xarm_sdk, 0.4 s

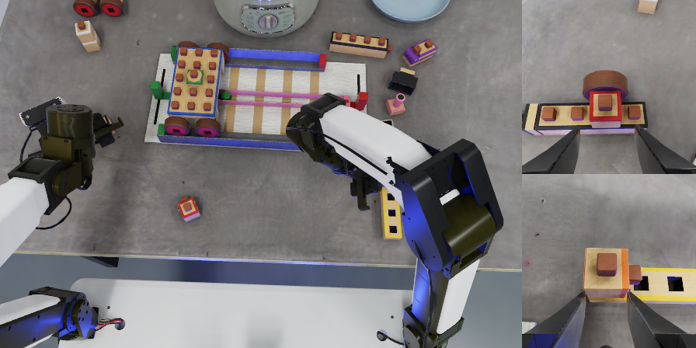R 280 -242 51, 0 -69 -73, -100 0 0, 31. L 338 331 93, 63 35 -69, 49 -87 1, 40. Camera -2 -28 795, 35 2 -94, 3 -100 -1
right.set_servo_cartesian([279.8, -241.7, 51.3, 179.7, -43.2, -89.8])
right.set_gripper_position(295)
left.set_servo_cartesian([338.5, 330.7, 92.8, 179.0, -46.2, 29.9])
left.set_gripper_position(387)

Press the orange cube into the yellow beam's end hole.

right.set_servo_cartesian([278.4, -236.4, 41.5, 178.8, -41.0, -90.3])
right.set_gripper_position(0)
left.set_servo_cartesian([335.1, 332.3, 89.9, 180.4, -45.5, 29.3])
left.set_gripper_position(382)
